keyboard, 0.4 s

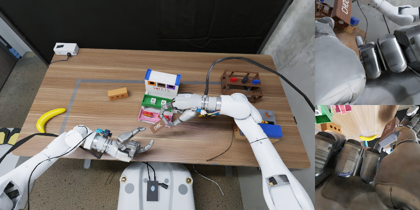R 41 649 268, -52 79 -31, 68 17 -71, 29, tips -63 -145 230, -61 -185 230, -28 -145 132, -7 -147 129, 13 -153 122. L -41 698 221, 79 -36 49, 58 19 -79, 51, tips -72 138 219, -73 202 220, -33 152 123, -12 153 120, 8 159 113. Camera 848, 0 89 46, 100 0 0

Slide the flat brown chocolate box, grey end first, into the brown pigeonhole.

R> x13 L> d10 f1 w10 i1 e2 l1 x1
